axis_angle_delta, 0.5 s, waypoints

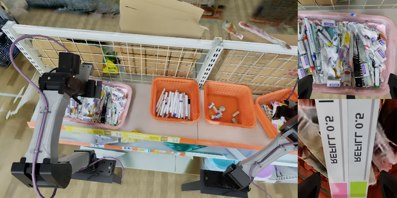R 317 -623 47, -1 0 -100, -32 -95 0, 67. L 273 322 267, 45 -1 -89, -1 -100 1, 89. Camera -85 47 909, 47 3 -88, 10 -99 2

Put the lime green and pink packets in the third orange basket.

right position: 0.0 0.2 8.1; rotation: -0.34 -0.94 0.07 4.8; gripper: 6.8
left position: 0.0 0.0 0.0; rotation: -0.85 0.42 -0.31 0.1; gripper: 9.0
